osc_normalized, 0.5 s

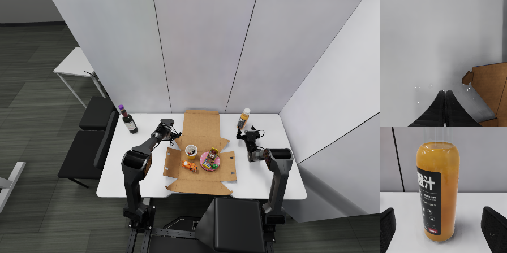R 516 -284 94, 99 5 -15, 4 -100 -1, 84. L 437 209 90, 32 3 -95, -4 -100 -5, 0. Camera -83 47 1022, 55 3 -84, 3 -100 -1

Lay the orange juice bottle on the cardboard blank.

[0.001, -0.005, -0.001, -0.004, 0.000, -0.003, -0.70, 0.002, -0.001, -0.001, 0.000, 0.000, 0.000, 1.00]
